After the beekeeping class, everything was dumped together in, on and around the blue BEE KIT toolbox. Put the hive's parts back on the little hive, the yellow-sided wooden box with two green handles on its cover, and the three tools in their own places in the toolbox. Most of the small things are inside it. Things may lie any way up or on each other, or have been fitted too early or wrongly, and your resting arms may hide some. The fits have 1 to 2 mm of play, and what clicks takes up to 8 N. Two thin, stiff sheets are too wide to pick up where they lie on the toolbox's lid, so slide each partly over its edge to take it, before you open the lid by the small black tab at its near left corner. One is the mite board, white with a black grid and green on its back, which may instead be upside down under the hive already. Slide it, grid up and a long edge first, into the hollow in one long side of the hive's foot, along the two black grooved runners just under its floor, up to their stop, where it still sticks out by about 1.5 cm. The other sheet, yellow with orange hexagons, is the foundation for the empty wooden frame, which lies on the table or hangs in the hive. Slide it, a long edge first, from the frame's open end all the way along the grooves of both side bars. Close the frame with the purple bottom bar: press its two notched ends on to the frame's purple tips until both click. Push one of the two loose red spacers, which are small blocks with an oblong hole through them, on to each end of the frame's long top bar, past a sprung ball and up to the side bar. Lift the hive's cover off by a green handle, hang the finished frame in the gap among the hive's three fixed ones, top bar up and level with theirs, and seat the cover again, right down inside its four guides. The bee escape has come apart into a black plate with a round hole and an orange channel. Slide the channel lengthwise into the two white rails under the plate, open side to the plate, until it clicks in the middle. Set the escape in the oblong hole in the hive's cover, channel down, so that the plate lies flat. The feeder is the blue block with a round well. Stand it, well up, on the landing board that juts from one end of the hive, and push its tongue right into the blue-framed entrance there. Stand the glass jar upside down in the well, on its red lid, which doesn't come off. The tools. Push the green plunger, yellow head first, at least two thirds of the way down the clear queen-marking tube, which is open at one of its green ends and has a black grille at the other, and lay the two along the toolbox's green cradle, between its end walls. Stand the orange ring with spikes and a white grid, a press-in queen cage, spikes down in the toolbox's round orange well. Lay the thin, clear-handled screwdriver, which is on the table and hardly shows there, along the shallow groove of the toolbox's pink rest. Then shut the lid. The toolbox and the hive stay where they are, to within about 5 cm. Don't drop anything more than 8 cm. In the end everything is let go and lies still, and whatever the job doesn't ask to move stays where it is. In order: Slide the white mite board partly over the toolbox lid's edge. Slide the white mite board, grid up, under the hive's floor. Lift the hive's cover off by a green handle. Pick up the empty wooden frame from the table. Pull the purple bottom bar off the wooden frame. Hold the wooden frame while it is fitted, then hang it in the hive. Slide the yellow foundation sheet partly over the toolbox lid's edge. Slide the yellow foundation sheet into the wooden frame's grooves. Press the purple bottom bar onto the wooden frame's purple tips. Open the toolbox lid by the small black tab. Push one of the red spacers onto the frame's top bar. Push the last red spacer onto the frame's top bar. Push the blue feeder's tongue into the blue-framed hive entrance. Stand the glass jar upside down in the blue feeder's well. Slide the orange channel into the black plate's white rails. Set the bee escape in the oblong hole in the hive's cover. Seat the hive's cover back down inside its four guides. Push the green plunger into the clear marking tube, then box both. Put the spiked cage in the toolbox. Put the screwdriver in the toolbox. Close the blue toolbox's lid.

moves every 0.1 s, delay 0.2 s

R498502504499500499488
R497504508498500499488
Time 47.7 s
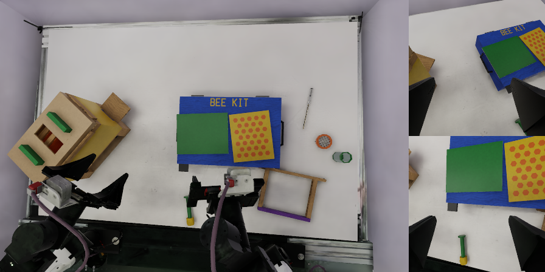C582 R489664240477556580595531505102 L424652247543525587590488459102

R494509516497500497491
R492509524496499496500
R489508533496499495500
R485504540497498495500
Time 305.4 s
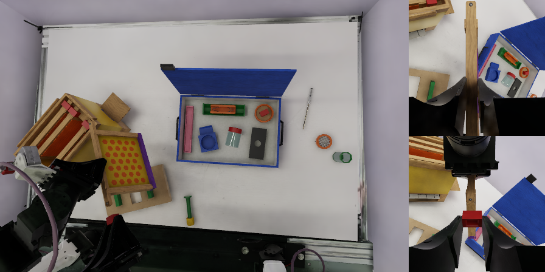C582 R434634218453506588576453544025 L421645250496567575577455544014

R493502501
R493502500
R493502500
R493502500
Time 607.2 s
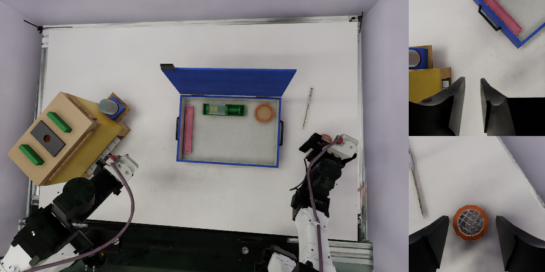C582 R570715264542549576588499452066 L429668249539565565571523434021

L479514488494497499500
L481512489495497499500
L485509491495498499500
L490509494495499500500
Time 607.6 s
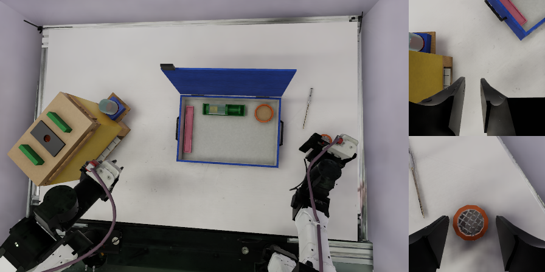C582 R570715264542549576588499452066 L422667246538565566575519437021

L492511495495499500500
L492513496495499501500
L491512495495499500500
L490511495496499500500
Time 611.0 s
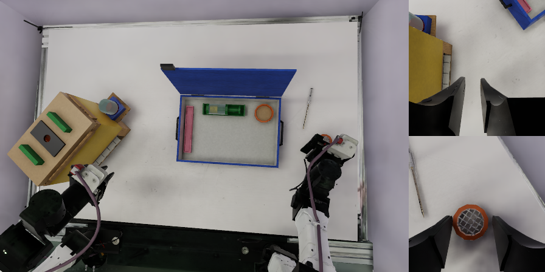C582 R570716264542549576588499452051 L416669242537566565578515440021

R500500500500500500460
R500500500500500500460
R500496500
R500491500
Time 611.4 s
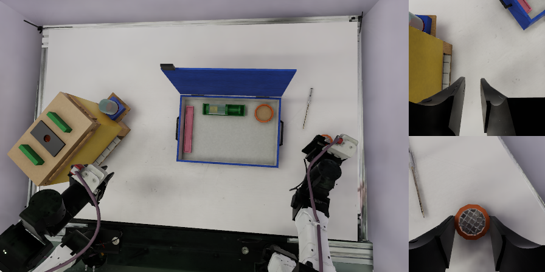C582 R570716264542549576588499452046 L416669242537566565578515440021

R500481500
R500472501
R501460503
R502452504
R501465503
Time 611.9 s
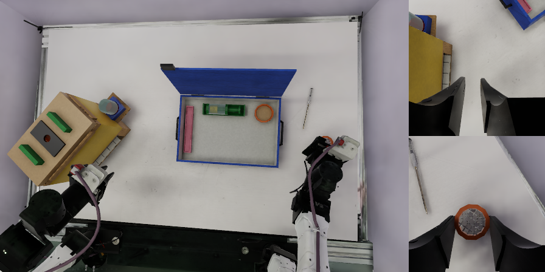C582 R570711263542549576588499452046 L416669242537566565578515440021

R500483501
R500501499496500502490
R500507499495500502490
R501503502
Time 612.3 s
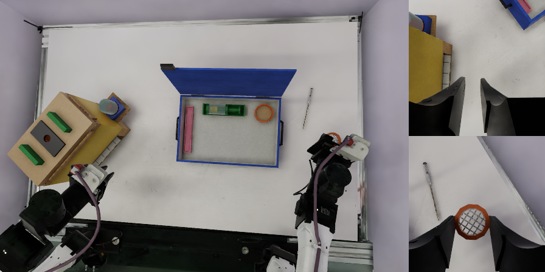C582 R570699264543547578588500452046 L416669242537566565578515440021

R502499504
R502498505
R502499504
R501502501
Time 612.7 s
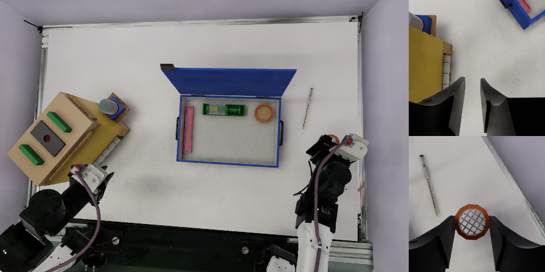C582 R570700263542550576588499452046 L416669242537566565578515440021

hold
hold
hold
hold
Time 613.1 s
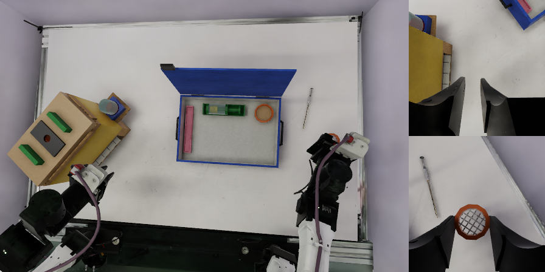C582 R570700264542550576588499452046 L416669242537566565578515440021

R496495503
R492491505501501500490
R482484510
R475478513501503501490
R470475514502504501490
R468474513503506500490
R475480508502507499490
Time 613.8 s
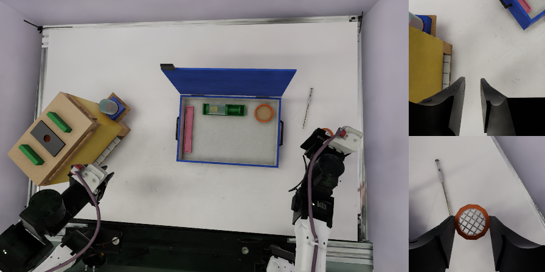C582 R563697268539550577589500455046 L416669242537566565578515440021

R475482506503508498490
R475482507504509497490
R475483507504509497490
R471486510503508497490
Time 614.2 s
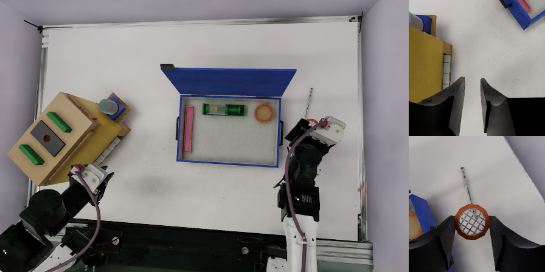C582 R552690274540547579589501454046 L416669242537566565578515440021

R472492511502509497490
R472496510501509498490
R471503511499509499490
R472508511498509500490
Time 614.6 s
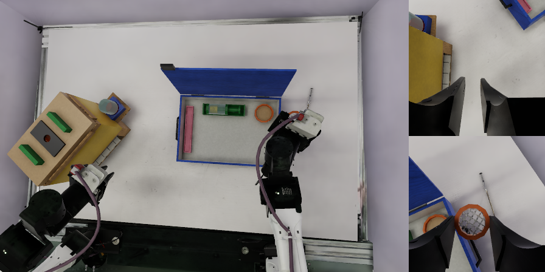C582 R540686279542543580588501453046 L416669242537566565578515440021

R472511513497509500490
R482510506497508500490
R488514502497507500490
R493516499497507500490
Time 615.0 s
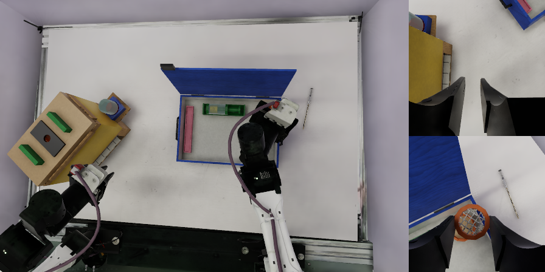C582 R530687285543544579587501451046 L416669242537566565578515440021

R493518500497506499490
R493516500497505499490
R498514498499505499490
R503510497500505499490
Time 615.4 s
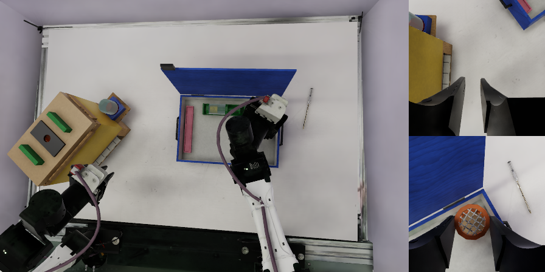C582 R524692287545548576586501449046 L416669242537566565578515440021

R506509498501504498490
R506510498501504498490
R506512498501504498490
R506515496500504497490
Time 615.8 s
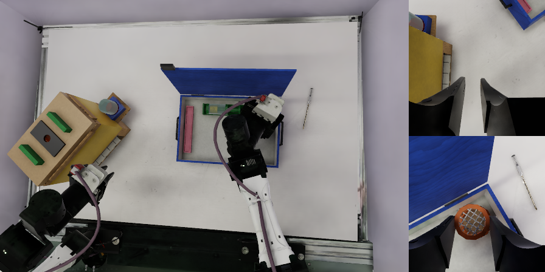C582 R522696287545549575586501448046 L416669242537566565578515440021

R507517495499504497490
R507515494499504497490
R507511494500503498490
R507508494500503498490
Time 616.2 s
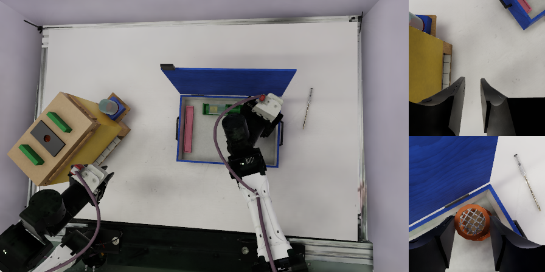C582 R522699288545549575585501448046 L416669242537566565578515440021

R507506494500503498490
R507505494500503498490
R507505494500503498490
R506505494500503498490
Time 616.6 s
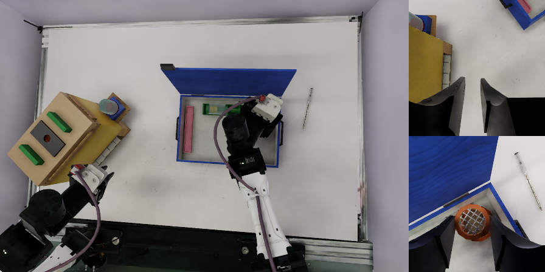C582 R522700288545549575585501448046 L416669242537566565578515440021

R505502497500503498490
R503498499
R501498500
hold
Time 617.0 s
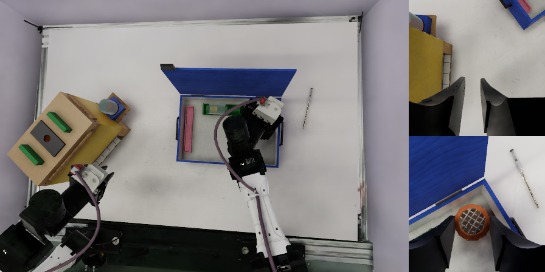C582 R524701286548549573584499446046 L416669242537566565578515440021

hold
hold
R498499501
hold
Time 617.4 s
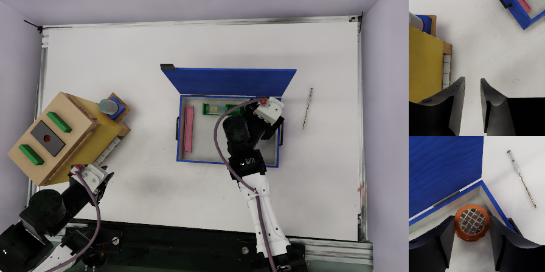C582 R524701286549548573583499445046 L416669242537566565578515440021

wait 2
R498500500
R497502500
R497503500
R498505500
R500506500
R501508500
R501509500
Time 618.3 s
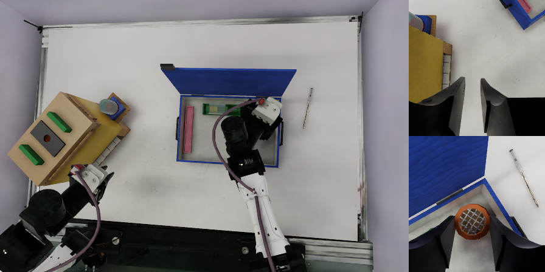C582 R523701286548548573584499446046 L416669242537566565578515440021

R501510500
R501511499
R502511498
R502510497
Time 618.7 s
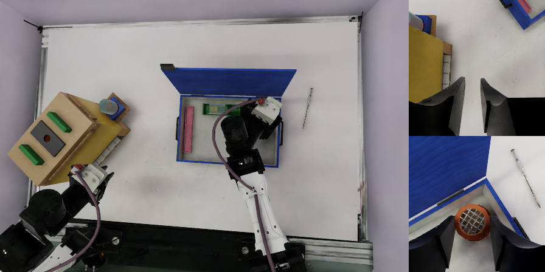C582 R523702287548548573584499446046 L416669242537566565578515440021

R502509497
R502508497
R502509497
R502508497
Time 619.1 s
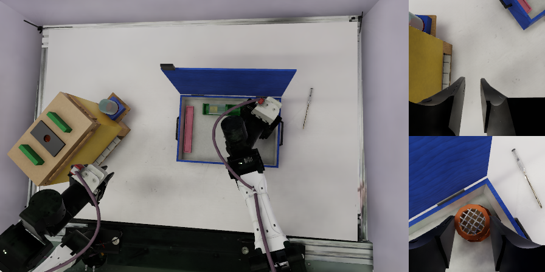C582 R523703287548548574584500446046 L416669242537566565578515440021

R502505498
hold
hold
hold
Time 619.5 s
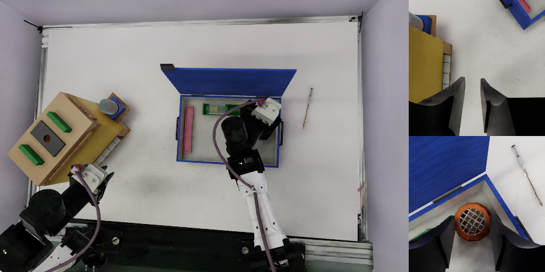C582 R523705286548548573584499446046 L416669242537566565578515440021

R502500500500501500514
R503500499501501500513
R502496500501501500512
R500492500
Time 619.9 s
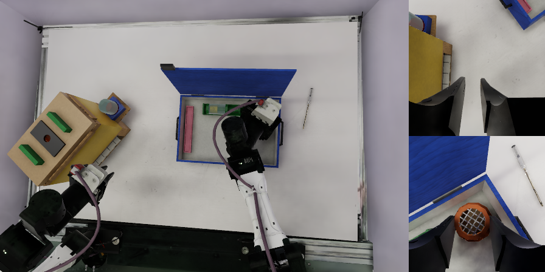C582 R523705286548548573584499446051 L416669242537566565578515440021

R500485500
R500480500
R499471499
R498461499
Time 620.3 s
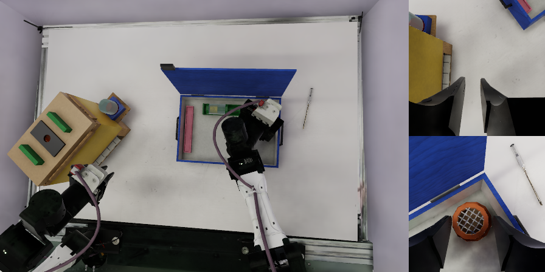C582 R524705286549548573584498445058 L416669242537566565578515440021

R502450497502499501493
R507444494502499502493
R519449490500497502483
R530456488498495501487
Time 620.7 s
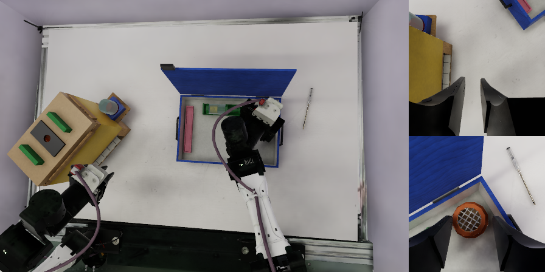C582 R524700285549549572583498445054 L416669242537566565578515440021

R527470490497494501491
R530481493495492501493
R530491495493489501493
R529496496493488501495
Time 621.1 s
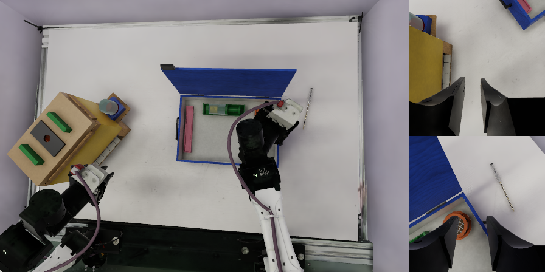C582 R533688283549548573583501444038 L416669242537566565578515440021

R533500501493487501500
R531504506493485502500
R525505509494484502500
R523510518494484502500
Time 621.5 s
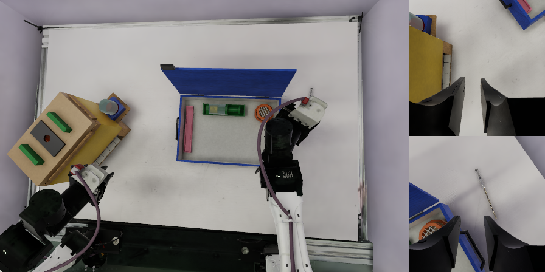C582 R545689282545553571585499447033 L416669242537566565578515440021

R518514527495483502500
R513511531497483502500
R510511534498483503500
R510511535499482503500
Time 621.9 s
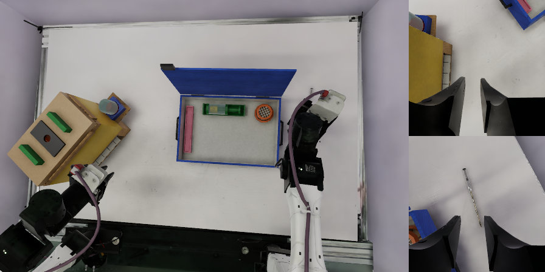C582 R554694283539560569588497453033 L416669242537566565578515440021

R505503531501485502500
R502508528501485502500
R498507524500486502500
R498503524502487502500
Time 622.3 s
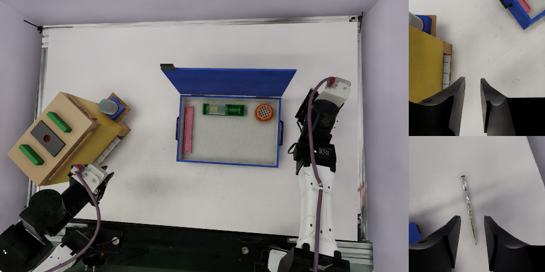C582 R559704290529567568593497463033 L416669242537566565578515440021

R499504521502489502500
R499502516502490501500
R499500516503491501500
R498496516504492501500
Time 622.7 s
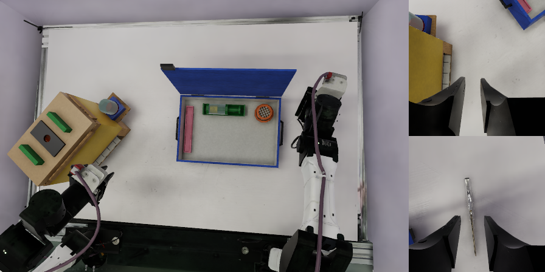C582 R559711293523571567595498470033 L416669242537566565578515440021

R499495516504493501500
R499493515505494501500
R500494516505495500500
R500494514505495500500
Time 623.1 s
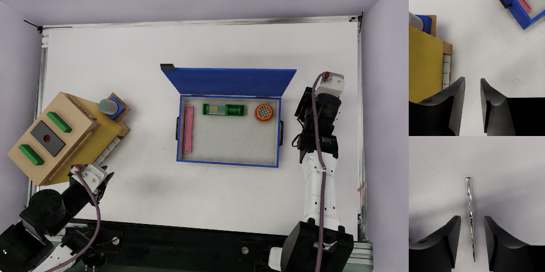C582 R559714293520572567596498473033 L416669242537566565578515440021

R500495514505496500500
R500495513505496500500
R500494512504496500500
R499493510504496501500
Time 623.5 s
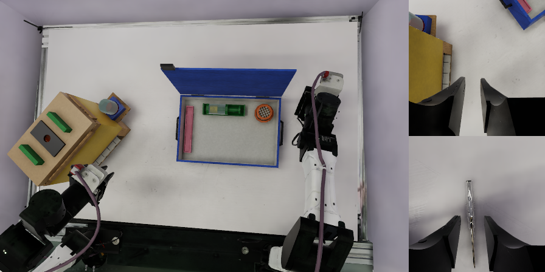C582 R560716295520571567596498474033 L416669242537566565578515440021

R499493509503496501500
R499492509504496501500
R499492509504496501500
R499492509504496501500
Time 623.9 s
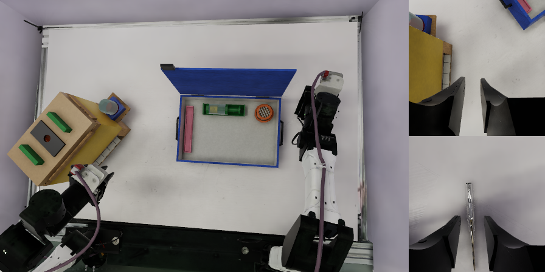C582 R560717295520571568596498474033 L416669242537566565578515440021

R499492507503496500500
R499493506502497500500
R499494505
R500496504
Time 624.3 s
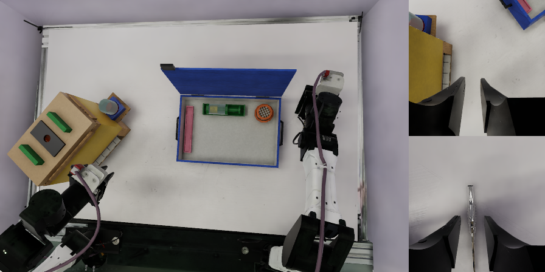C582 R560716296517570570597500476033 L416669242537566565578515440021

hold
hold
hold
hold
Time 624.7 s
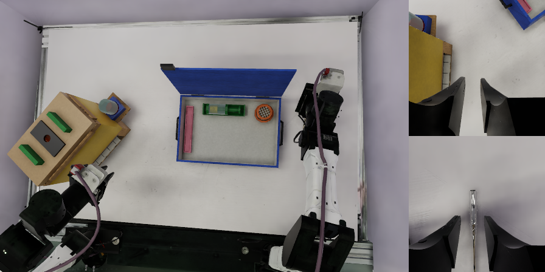C582 R559714298516569571598500478033 L416669242537566565578515440021

hold
R501502499
R500504499500499500500
R500507500
R500510501
R499511500500498500500
R499511500
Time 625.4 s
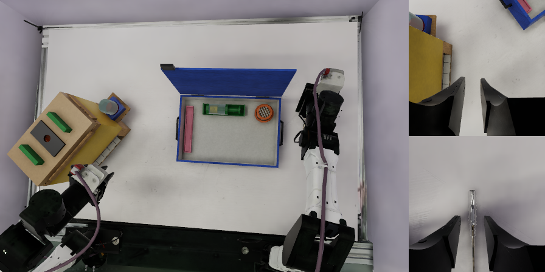C582 R560715298516569571598500478033 L416669242537566565578515440021

R499511499
R499512499
R498511498
R498510496
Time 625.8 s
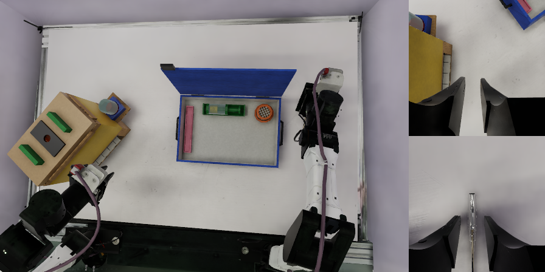C582 R560717299516568572598499479033 L416669242537566565578515440021

R498507495
R498506495
R498507494
R498507494
